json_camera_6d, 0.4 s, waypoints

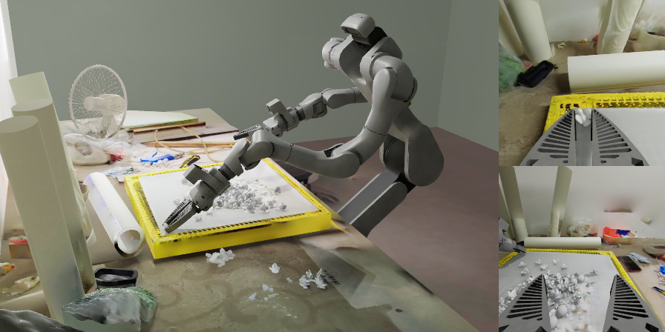R -30 -90 2163, -88 45 -17, -35 -34 87, 119. L -256 191 1795, -73 69 -2, -32 -32 89, 28. Camera 867, 0 -94 -34
{"right": {"position": [-0.030, -0.090, 2.163], "rotation": [-0.333, -0.825, -0.456, -0.347, -0.342, 0.873], "gripper": 0.119}, "left": {"position": [-0.256, 0.191, 1.795], "rotation": [-0.606, -0.653, -0.454, -0.321, -0.321, 0.891], "gripper": 0.028}}

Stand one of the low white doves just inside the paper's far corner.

{"right": {"position": [-0.030, -0.090, 2.163], "rotation": [-0.333, -0.825, -0.456, -0.347, -0.342, 0.873], "gripper": 0.119}, "left": {"position": [-0.261, 0.201, 1.795], "rotation": [-0.608, -0.654, -0.451, -0.318, -0.320, 0.892], "gripper": 0.025}}
